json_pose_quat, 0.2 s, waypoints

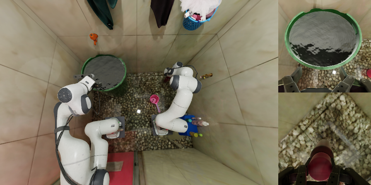R 609 -502 335, 6 -5 -100, -69 -72 0, 47. L 351 340 812, 48 1 -88, 3 -100 0, 87. Camera 69 -5 1544, 25 -3 -97, -6 -100 2
{"right": {"position": [0.609, -0.502, 0.335], "rotation": [0.012, 0.927, -0.372, 0.035], "gripper": 0.047}, "left": {"position": [0.351, 0.340, 0.812], "rotation": [0.001, -0.968, -0.014, -0.249], "gripper": 0.087}}

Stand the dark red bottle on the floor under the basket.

{"right": {"position": [0.633, -0.500, 0.250], "rotation": [0.006, 0.928, -0.373, 0.024], "gripper": 0.007}}
